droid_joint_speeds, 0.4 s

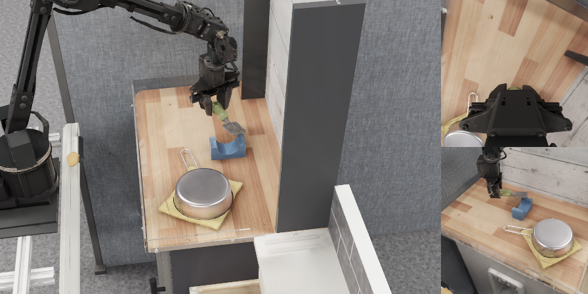R joints 17 23 11 4 60 -97, 328 110 56, -1 -1 -100, 92 39 -1, 22. Camera 203 -828 837, 10 72 -68, 99 -15 0

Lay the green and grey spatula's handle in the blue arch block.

[-0.23, 0.12, 0.05, -0.02, -0.16, 0.62, 0.69]
